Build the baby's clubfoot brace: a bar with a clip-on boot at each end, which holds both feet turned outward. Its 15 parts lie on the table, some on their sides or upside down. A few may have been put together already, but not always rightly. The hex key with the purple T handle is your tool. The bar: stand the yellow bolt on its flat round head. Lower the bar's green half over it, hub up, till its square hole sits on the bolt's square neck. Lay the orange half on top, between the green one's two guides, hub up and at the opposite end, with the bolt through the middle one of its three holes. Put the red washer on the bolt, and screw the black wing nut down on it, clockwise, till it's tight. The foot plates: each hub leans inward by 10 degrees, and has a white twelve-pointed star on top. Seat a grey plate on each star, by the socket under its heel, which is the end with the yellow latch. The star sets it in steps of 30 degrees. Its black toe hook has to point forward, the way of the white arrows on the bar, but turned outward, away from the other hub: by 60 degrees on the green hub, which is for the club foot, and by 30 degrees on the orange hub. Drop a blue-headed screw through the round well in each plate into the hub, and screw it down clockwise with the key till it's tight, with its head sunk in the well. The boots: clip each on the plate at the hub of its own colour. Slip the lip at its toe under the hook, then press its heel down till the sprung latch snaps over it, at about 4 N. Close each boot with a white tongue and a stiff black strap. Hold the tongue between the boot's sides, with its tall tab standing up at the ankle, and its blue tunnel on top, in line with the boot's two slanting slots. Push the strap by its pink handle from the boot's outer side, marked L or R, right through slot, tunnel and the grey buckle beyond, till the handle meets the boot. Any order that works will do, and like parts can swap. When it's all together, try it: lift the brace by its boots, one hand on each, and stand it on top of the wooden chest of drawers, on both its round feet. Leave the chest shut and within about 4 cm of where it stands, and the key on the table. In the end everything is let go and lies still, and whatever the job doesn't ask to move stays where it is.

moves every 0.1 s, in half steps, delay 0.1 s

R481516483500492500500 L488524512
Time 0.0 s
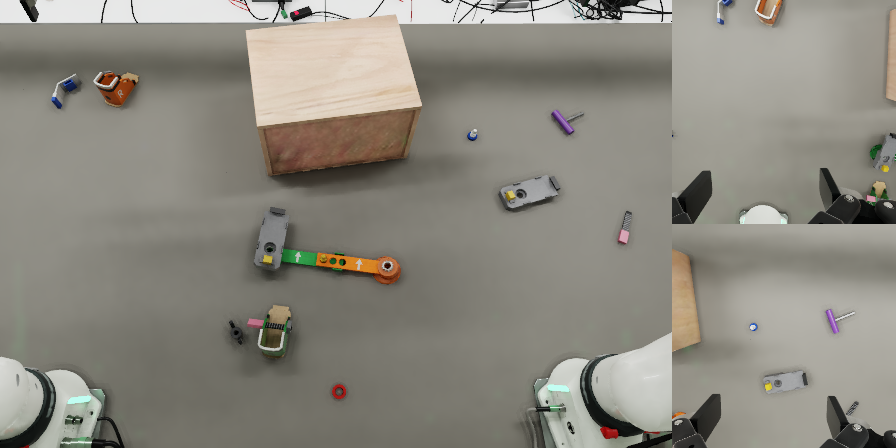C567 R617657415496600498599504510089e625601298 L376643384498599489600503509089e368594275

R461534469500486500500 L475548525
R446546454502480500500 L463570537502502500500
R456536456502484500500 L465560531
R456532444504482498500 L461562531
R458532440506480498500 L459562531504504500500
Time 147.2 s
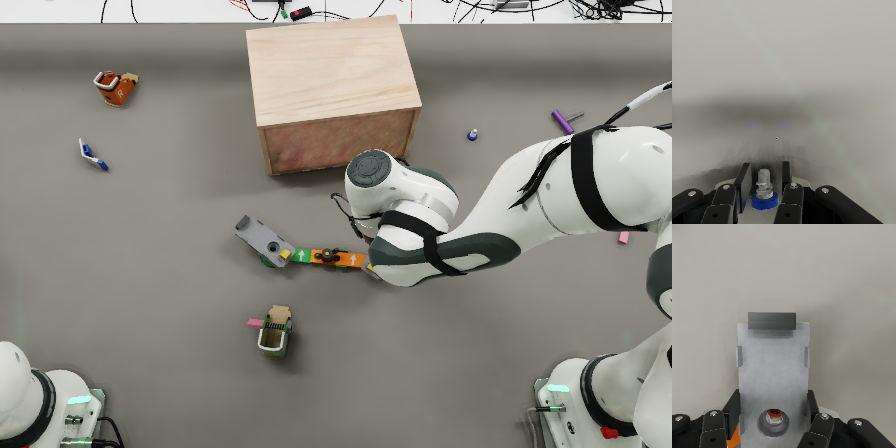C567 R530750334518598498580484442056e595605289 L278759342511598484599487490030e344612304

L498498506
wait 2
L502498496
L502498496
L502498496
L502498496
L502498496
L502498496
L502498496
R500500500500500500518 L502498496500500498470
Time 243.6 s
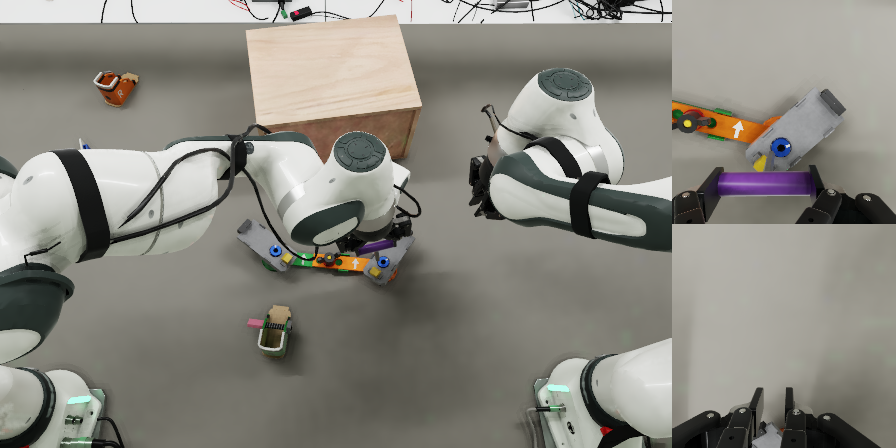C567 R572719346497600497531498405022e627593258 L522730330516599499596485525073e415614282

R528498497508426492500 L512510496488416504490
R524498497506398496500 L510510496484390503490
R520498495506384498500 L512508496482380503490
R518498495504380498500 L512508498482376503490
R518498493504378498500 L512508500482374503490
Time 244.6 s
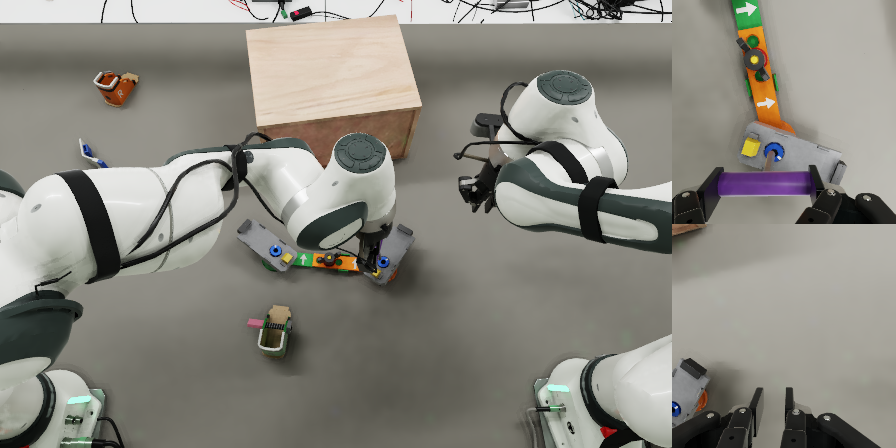C567 R574719347499600499600501498022e630593259 L522730329516599499524497597073e417614278

R516500493504488496500 L510508498
R516500495502492498500 L512508498
R516498495502494498500 L510508498
R514498494 L508508502
R510496496 L504506504
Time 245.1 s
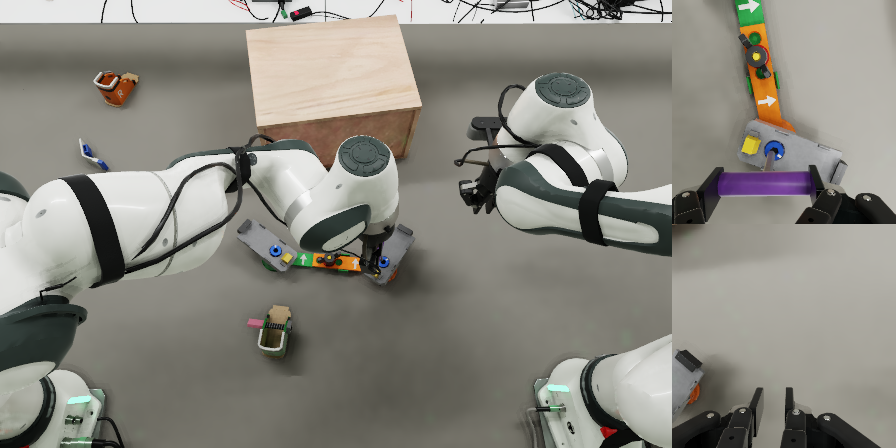C567 R575719347500600499600500503022e630593259 L524730329515599500523497597073e418614277

R506496496 L500504504
hold
hold
L498496498
L498496498
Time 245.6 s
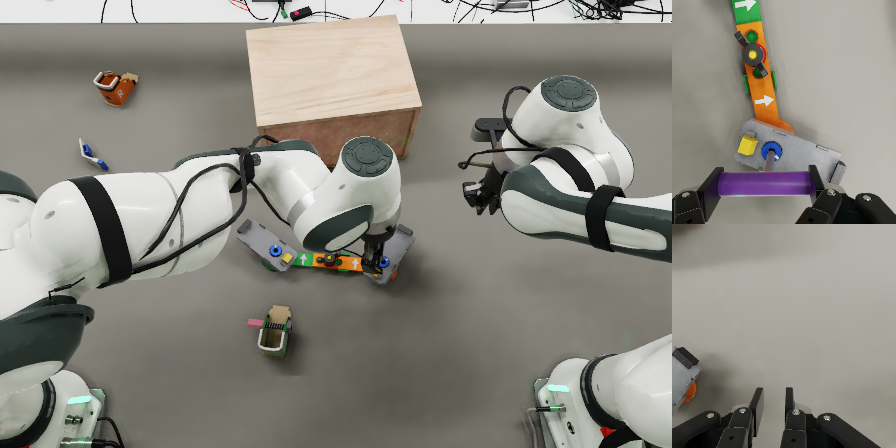C567 R576719346500600500600500503022e632593257 L524731329515599500523497597073e419615277

L498496498
L498498498
L498498498
L498498498
L498498498
L498498498
L498500498500516500490
L500504498502532498490
L502506500504544496490
L502510502506548496490
L502512504506544496490
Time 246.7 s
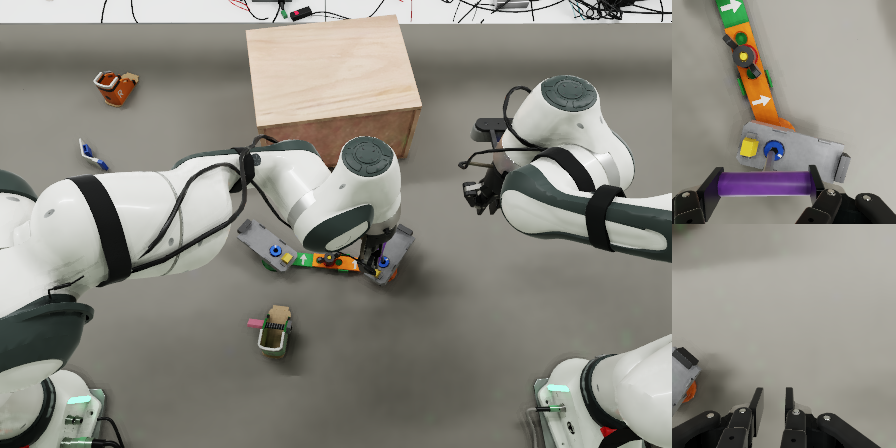C567 R576719346500600500600500503022e632593257 L524731329515599498540495592073e419615278

L502514506506538496490
L502516506506528496490
L504518506504520496490
L504520506504512496490
L504520506504508496490
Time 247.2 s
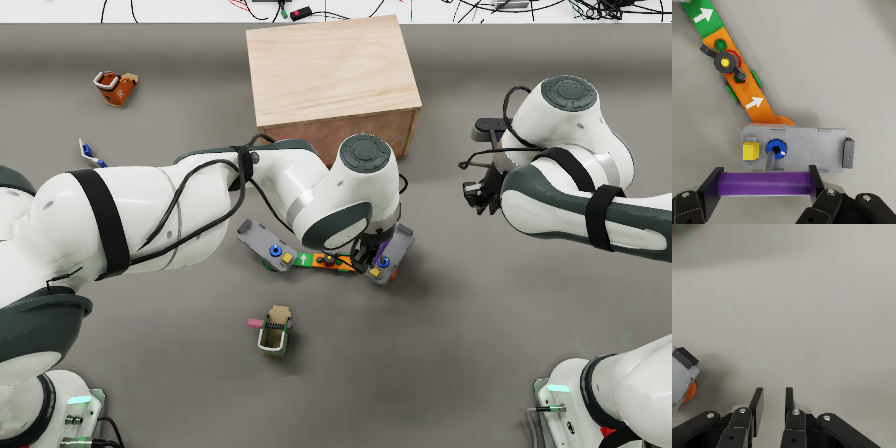C567 R576719346500600500600500503022e632593257 L524732329516599497554494584073e419616279

L504520508504506498490
R498500504 L504520508504504498490
R498498504 L506518508504504498490
L506518508504504496490
L508516508504504496490
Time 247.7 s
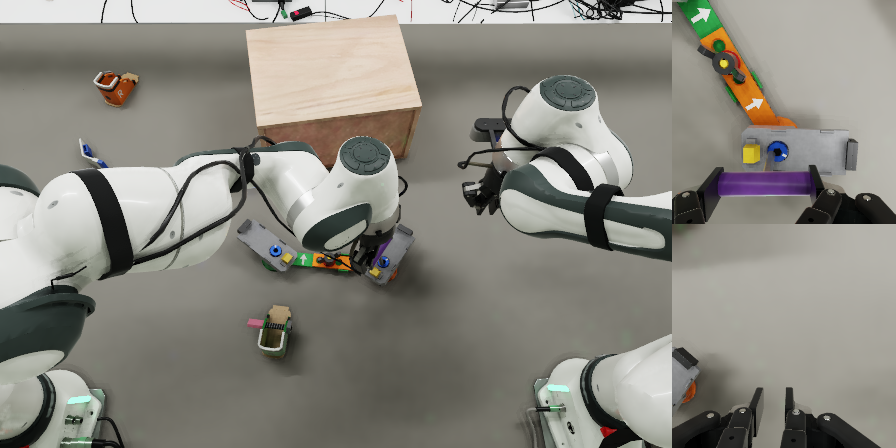C567 R576719346500600500600500503022e631593258 L524733328516599497554494584073e419616280

L506514508504504496490
L506514508504504498490
L506512508504504498490
L506512508504504498490
L504512508504504498490
L502512508
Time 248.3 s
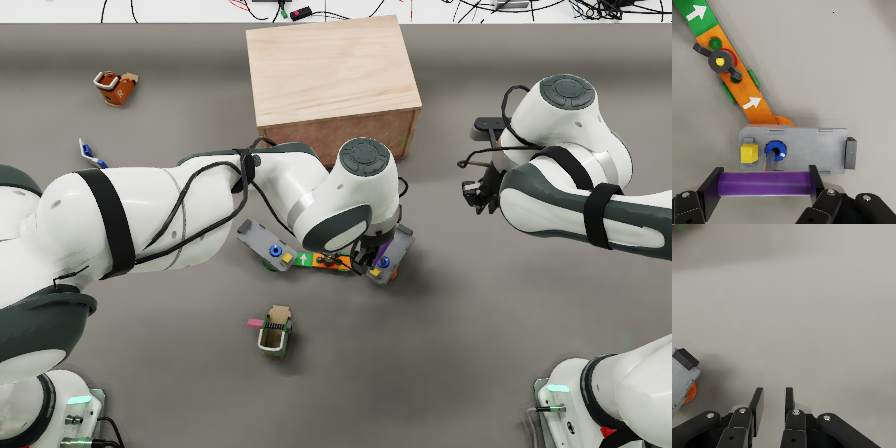C567 R576719346500600500600500503022e631593258 L525734329517599497555493583073e419616280

L500512506
L498512506
L498512504
L498512504
L498512504
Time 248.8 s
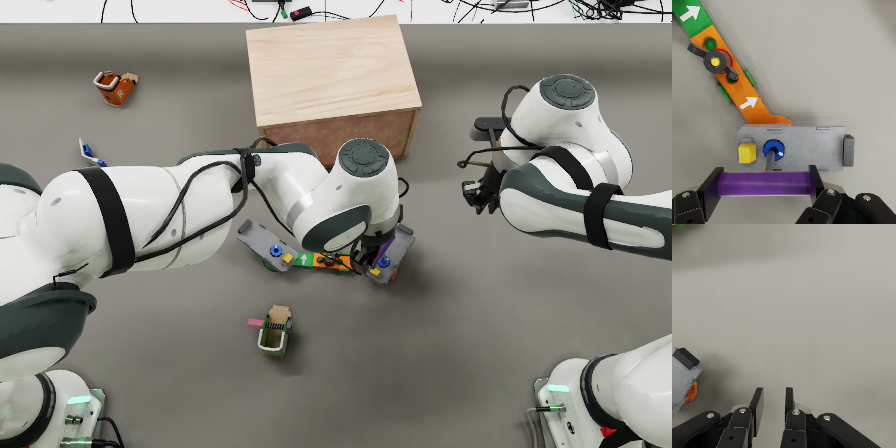C567 R576719346500600500600500503022e631593258 L525734329517598498556492583073e419616280

L496512504
L496512504
L496512504
L498502502
L498492500
L498492500
L496490500
L496490502
L496490504
L496490506
L494490508502500500490
L494490508
L494490506
L494490502
L496486500
L496486500
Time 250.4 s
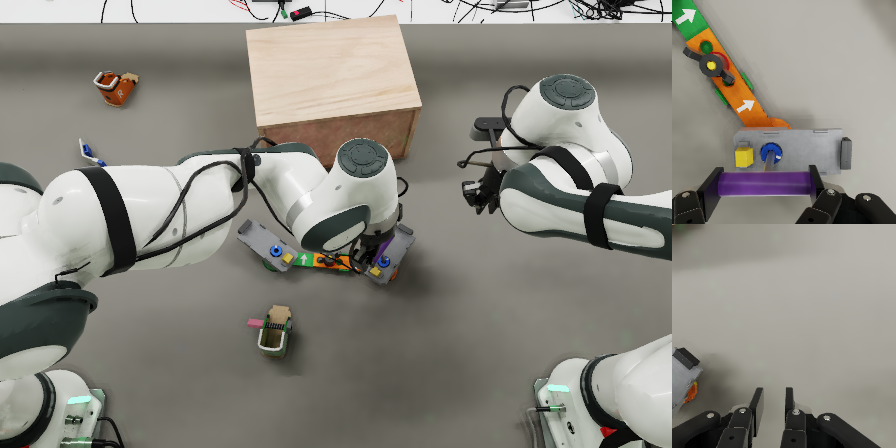C567 R576719346500600500600500503022e631593258 L525734330517598499556491582073e419616280

L496486498
L496486498
L496488498
L496490498
L494494498
L492500496
L492502496
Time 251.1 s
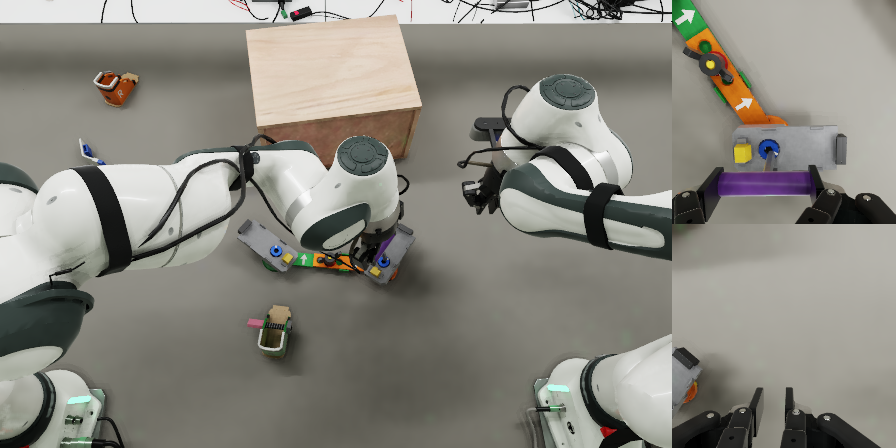C567 R576719346500600500600500503022e631593258 L525732330518598499556491582073e418616280

L494502498
L496502498
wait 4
L498500502
L498502502500502500490
L498504502
L500504502
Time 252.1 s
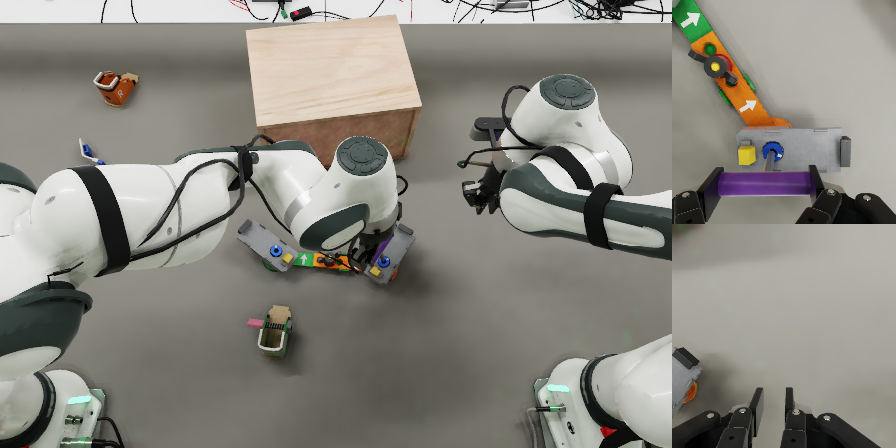C567 R576719346500600500600500503022e631593258 L524733330517599498556492582073e418616280

L500506502
L502506502
L502508502
L504508504
L504510504
L506510504
L506512504
L508512504
L508512504
L510514504
L510512506
L512512506
L512512506
L512512506
L512512506
L512510506
L512510506
L510510504
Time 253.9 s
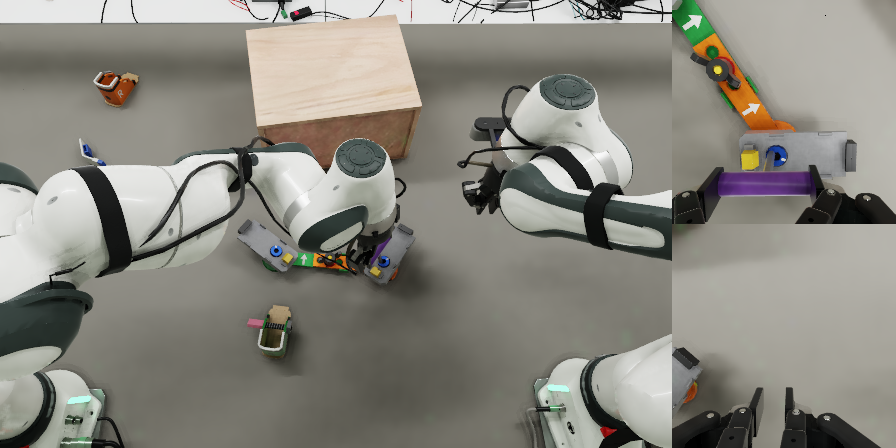C567 R576719346500600500600500503022e631593258 L524734329517599498557492582073e418616280

L510510504
L508510504
L506510502
L506510502
L504510500
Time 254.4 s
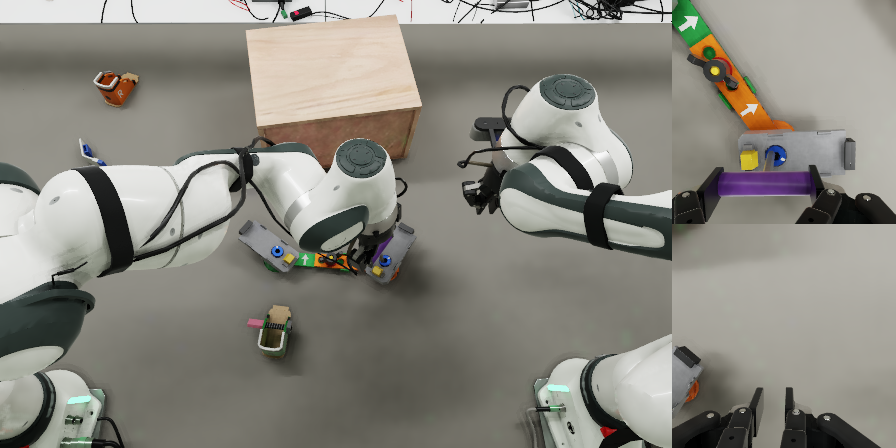C567 R576719346500600500600500503022e631593258 L524734330517598499557491582073e419616280

L502510500
L502510500
L502510500
L502510500
L502510500
L502510500
L502510500
L502510500
L500502500
L498492500
L498492500
L496492500
L498490500
L500490502
L502490502
L504490502
L504490502
L506490502
L502492502
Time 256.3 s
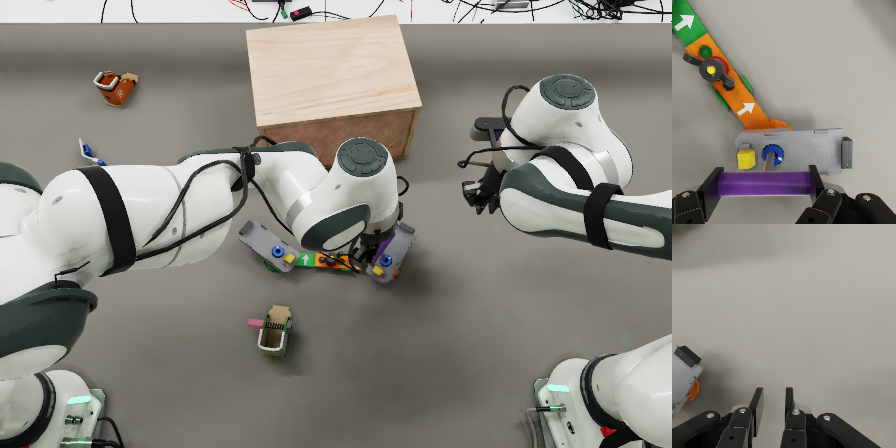C567 R576719346500600500600500503022e631593258 L526734331518598499557490582073e419617281

L500492500
L498490500
L496488498
L496486498
L496486498
L494488498
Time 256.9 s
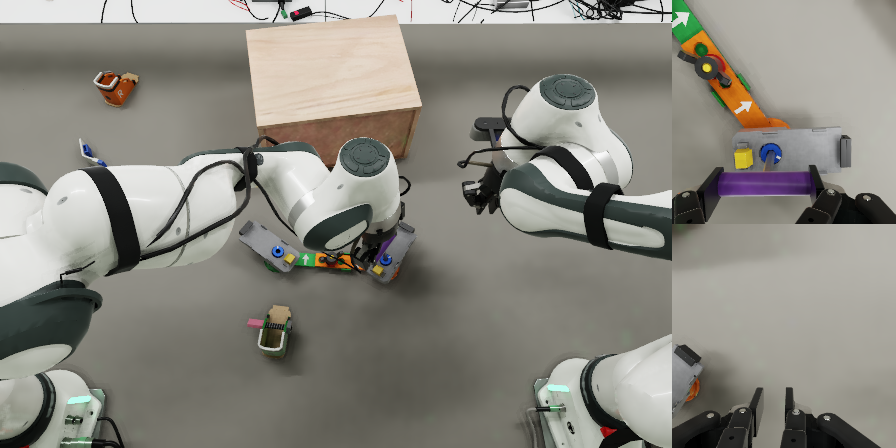C567 R576719346500600500600500503022e631593258 L526734331518598499557490582073e420617281

L494490496
L494492496
L494492494
L496494494
L496494494
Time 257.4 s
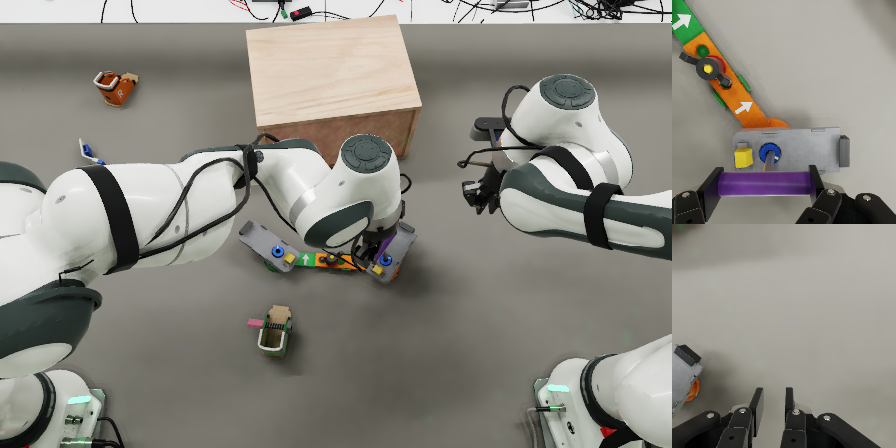C567 R576719346500600500600500503022e631593258 L526734331517598499557491582073e420617281

L496494496
L496496496
L496498496
L496500496
L496502498
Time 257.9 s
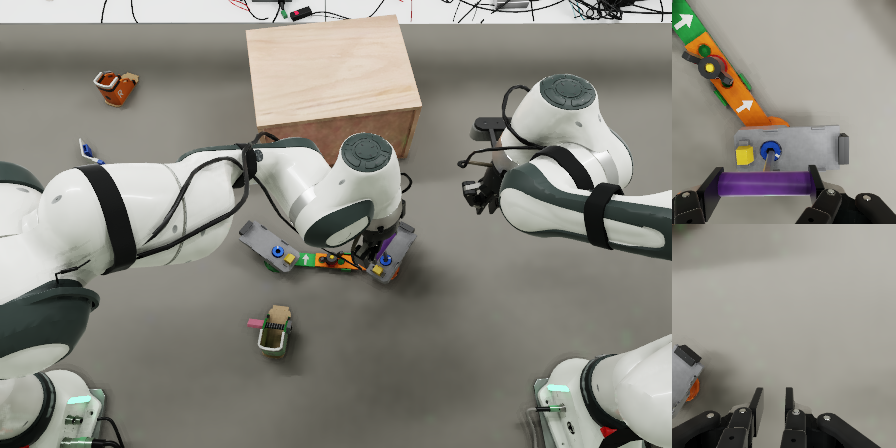C567 R576719346500600500600500503022e631593258 L526733331517598498557491582073e419617281

L496502498
L496502498
hold
hold
hold
hold
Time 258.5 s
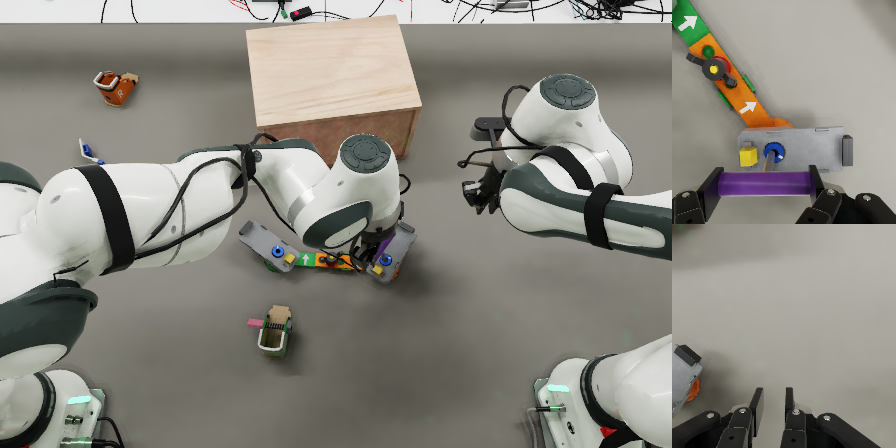C567 R576719346500600500600500503022e631593258 L525733330517599498557492582073e419617281

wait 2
L504502504
L504502506
L506502506
L506504506
L506504506
L506506506
L506506504
L508508504
L508508504
L508510504
L508510504
L508512506
L510512506
L510512506
L510514506
L512514506
L512514506
L512514506
L510512506
L510506506
L510506504
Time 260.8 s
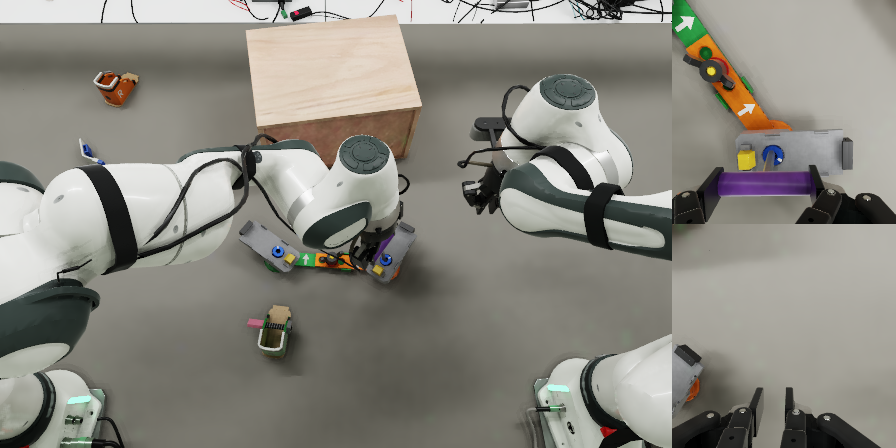C567 R576719346500600500600500503022e631593258 L525734331517599498557491582073e419617281

L508506504
L506506502
L502504502
hold
L498494504
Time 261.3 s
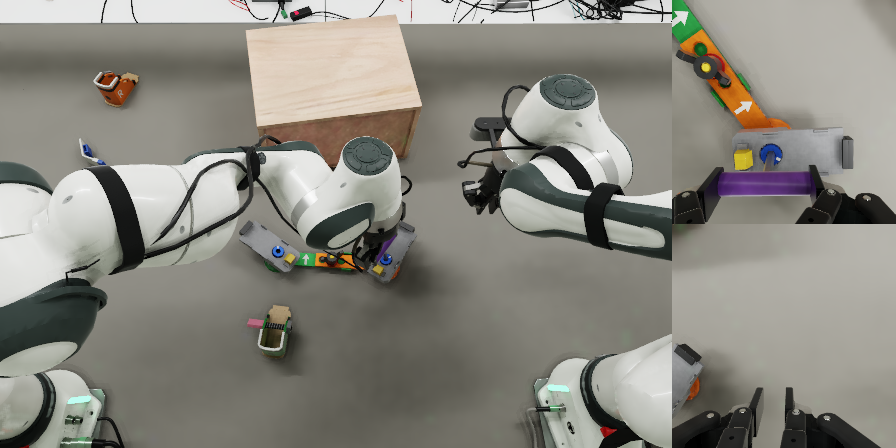C567 R576719346500600500600500503022e631593258 L527736331517599498557492582073e420618282

L498490502
L498490500
L496492498
L496492498
L496492498
L496492498
L496494498
L496494498
L494494496
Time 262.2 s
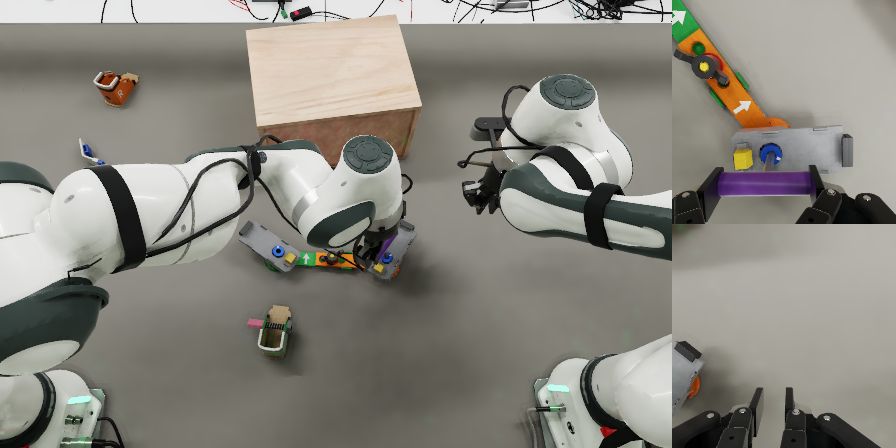C567 R576719346500600500600500503022e631593258 L527735332518598499557491582073e421619282

L494496496
L494498496
L494500496
L494502496
L494504496
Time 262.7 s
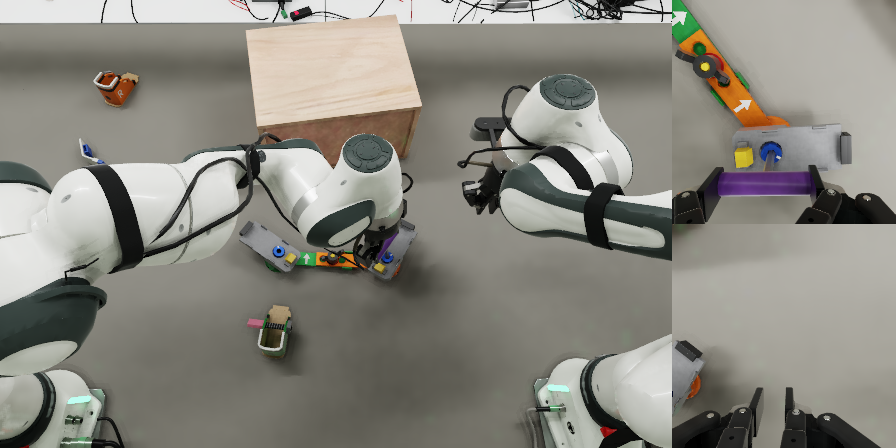C567 R576719346500600500600500503022e631593258 L527734332518598499557491582073e420618282

L494504496
L494504498
L496502498
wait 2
L498496500
L496488500502506500490
L496486502504520500490
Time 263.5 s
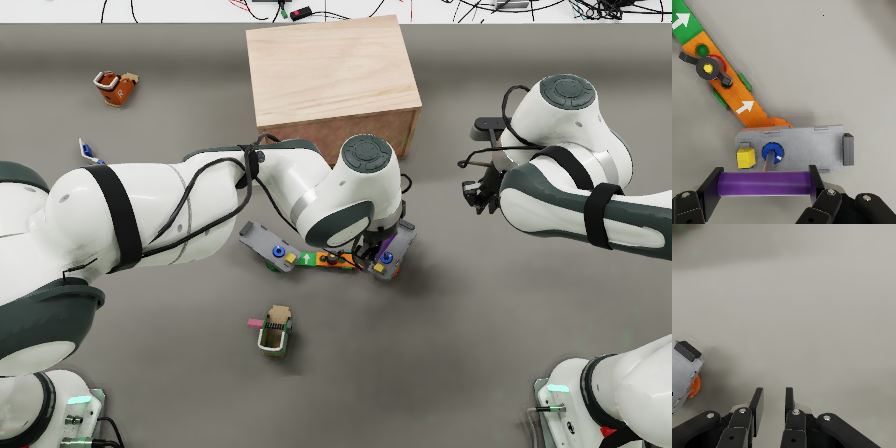C567 R576719346500600500600500503022e631593258 L526734332517598498558491581073e420618282

L494484506508532500490
L496486508506526500490
L498492508504516500490
L498496506502506500490
L500498504
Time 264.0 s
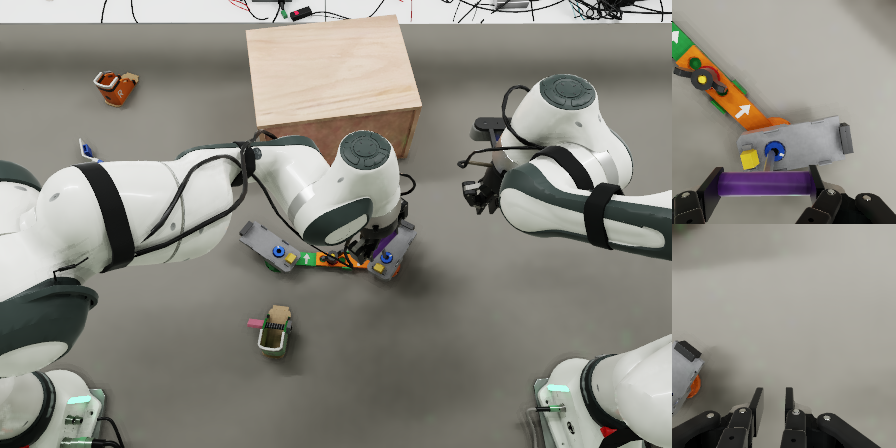C567 R576719346500600500600500503022e631593258 L526732332517598499568489573073e419617281

hold
L502498504
L502498504
L504498504
L504500502
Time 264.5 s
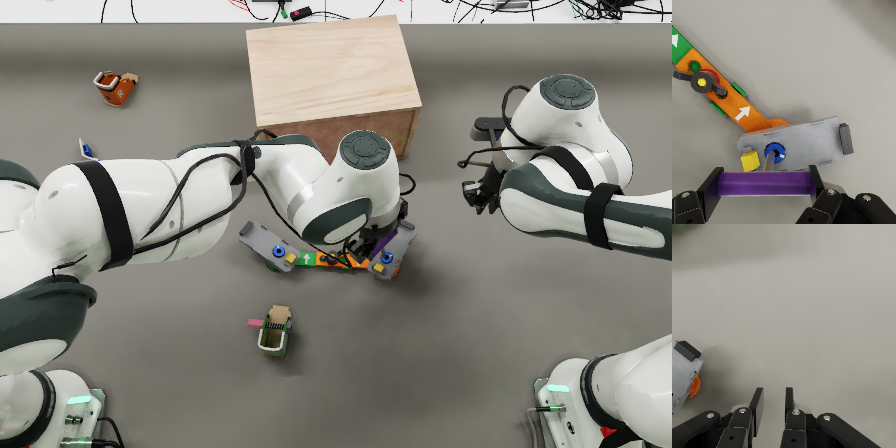C567 R576719346500600500600500503022e631593258 L525732332517599499569489572073e419617282

hold
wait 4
L508502502
L512504500
L512506500
L510508500
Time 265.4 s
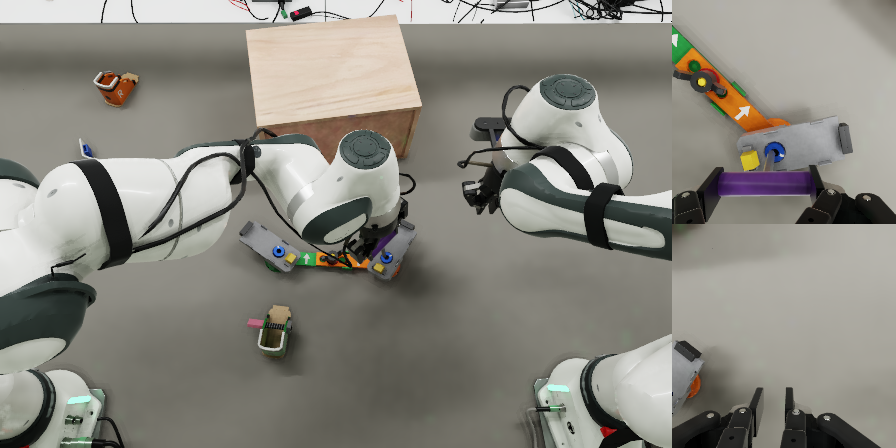C567 R576719346500600500600500503022e631593258 L526732332517598499568489572073e418617282

L510510502
L510512502
L510512502
L510514502
L510516504
L510516504
L512518504
L512518504
L512520504
L514520506
L514520504
L514520504
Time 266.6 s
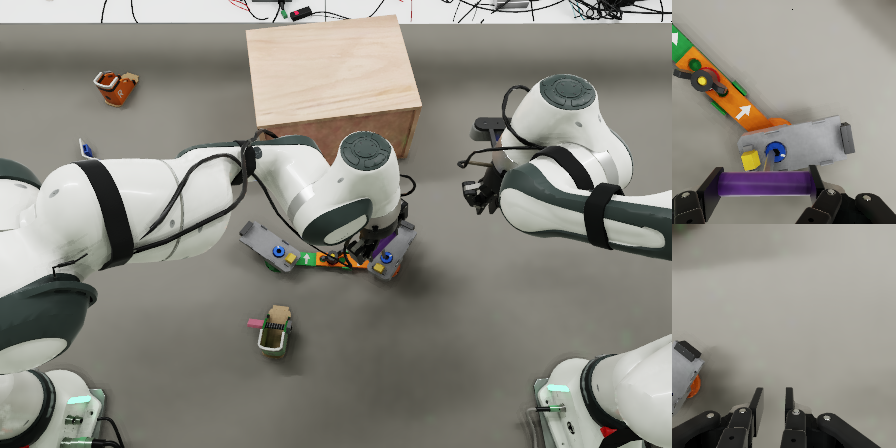C567 R576719346500600500600500503022e631593258 L525733332517599498568489572073e419617282

L514520504
L514522504
L514520504
L514518504
L514516504
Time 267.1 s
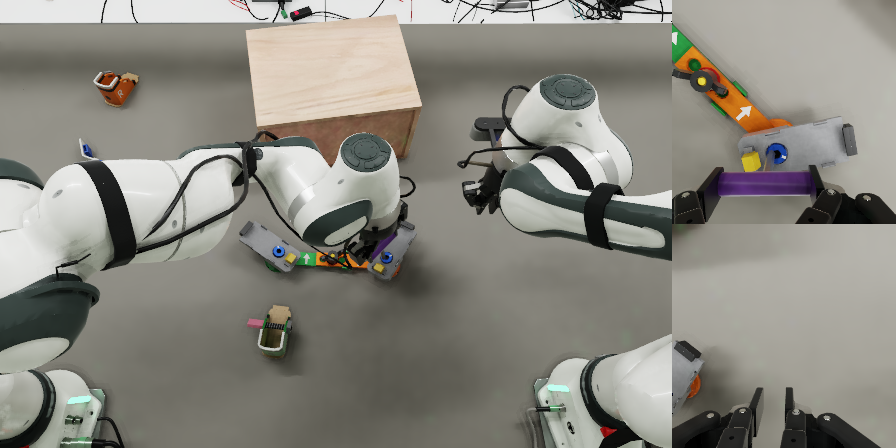C567 R576719346500600500600500503022e631593258 L525734332517599498568490572073e419617282

L514514504
L512514504
L510514504
L510514502
L508514502
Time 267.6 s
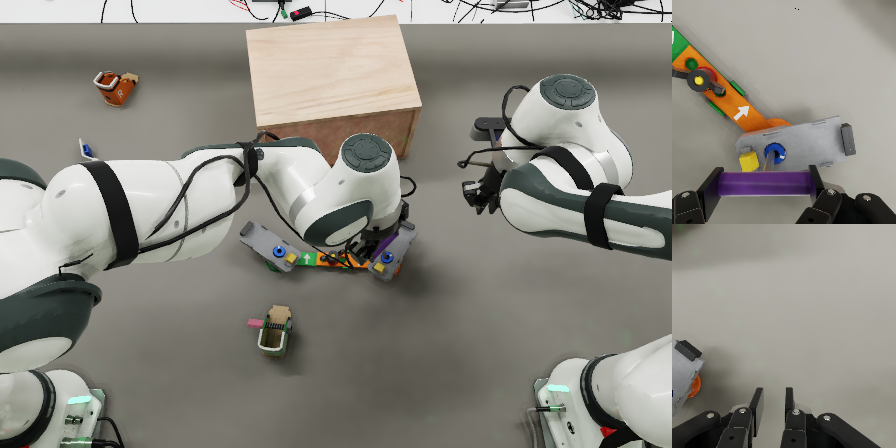C567 R576719346500600500600500503022e631593258 L526734332517598499568489572073e419618282

L504514500
L502514500
L502514498
L500514498
L500514498
L500514498
L500514498
L500514498
L500514498
L500514498
L500504498
L500496498
L500496500
L500496500
L502496500
L502496502
L502496502
L502494502
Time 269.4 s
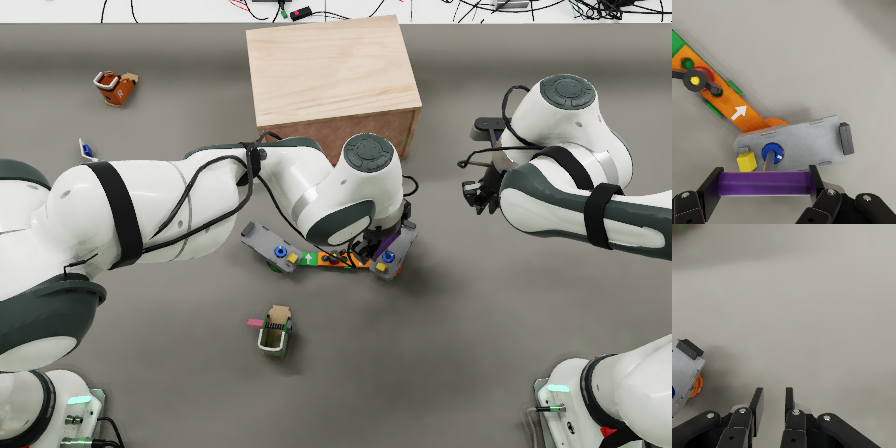C567 R576719346500600500600500503022e631593258 L528735333518598499568488572073e420619283

L498490502
L498486502
L496482502
L496482502
L496480500
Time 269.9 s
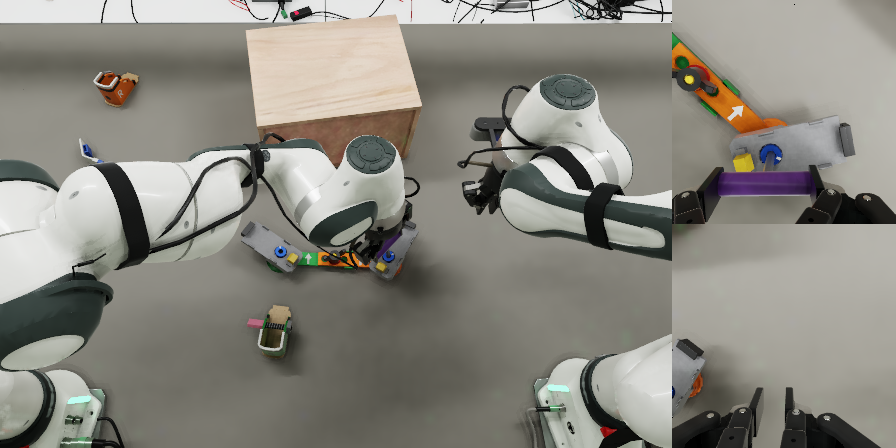C567 R576719346500600500600500503022e631593258 L528736333518598499568488572073e421620283

L496480500
L494482500
L494484500
L492486498
L492488498
L490490498
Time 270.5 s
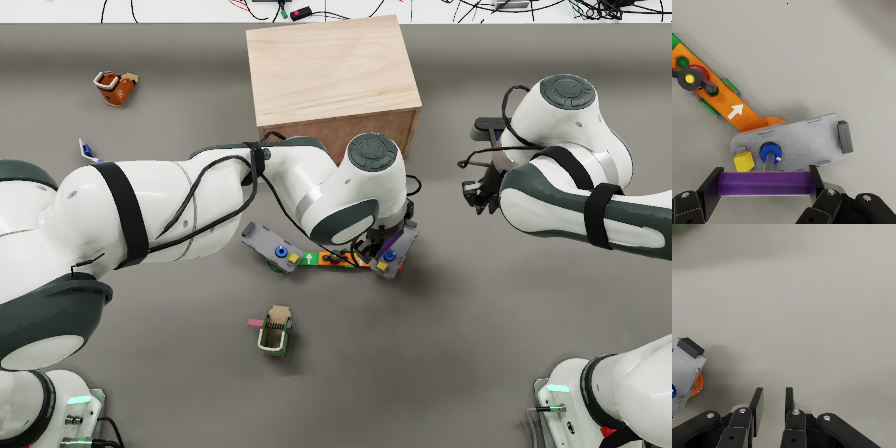C567 R576719346500600500600500503022e631593258 L529734333518598499568488572073e421620283

L490494498
L492498498
L492504496
L492506496
L494506496
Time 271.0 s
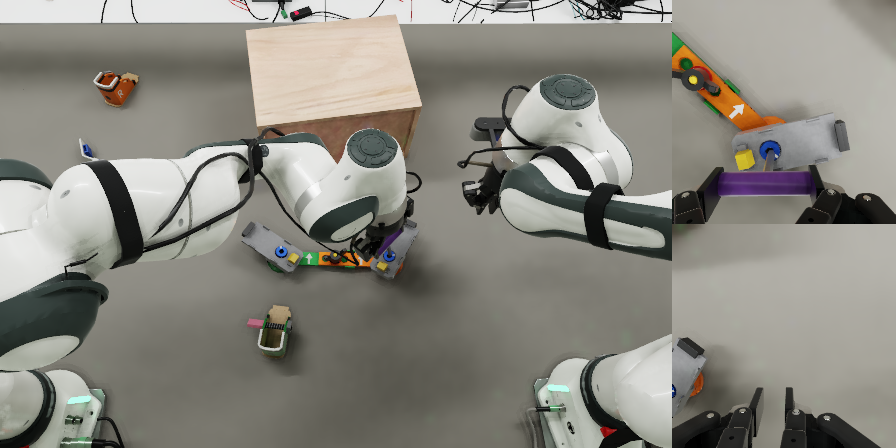C567 R576719346500600500600500503022e631593258 L528733333517598499568489572073e420619283

L496504496
hold
hold
hold
hold
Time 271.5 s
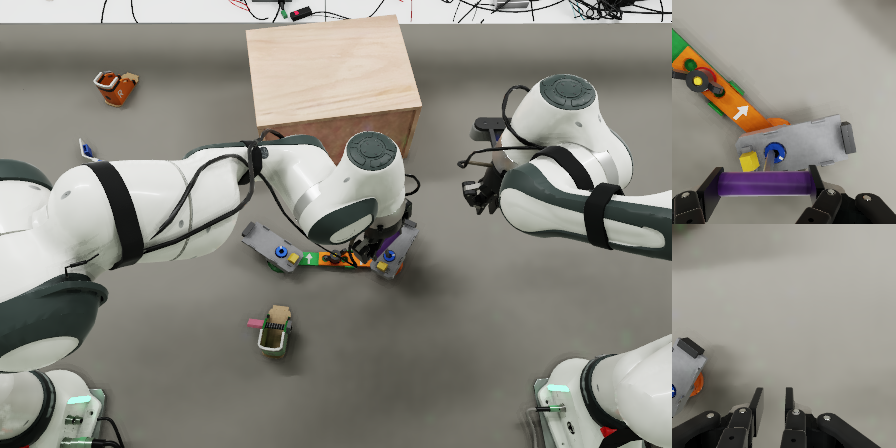C567 R576719346500600500600500503022e631593258 L528734333517599499568489572073e420619283

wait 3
L504500502502506500490
L504500502504514500490
L504500502504520500490
L506498504504524498490
L506498504504526498490
